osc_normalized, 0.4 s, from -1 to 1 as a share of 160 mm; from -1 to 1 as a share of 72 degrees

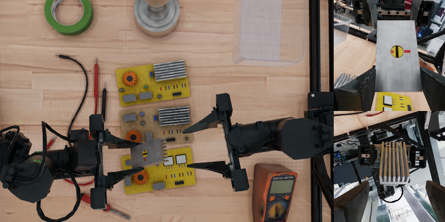R -59 -76 198, -17 97 -16, -94 -12 31, 62. L -82 30 167, 7 -99 -14, -94 -12 31, 44. Camera -4 -11 704, 3 -4 -100, 1 -100 4

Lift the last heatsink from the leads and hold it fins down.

[0.000, 0.000, 0.000, 0.000, 0.000, 0.000, -0.57, 0.001, -0.008, 0.002, -0.006, 0.001, 0.000, 1.00]
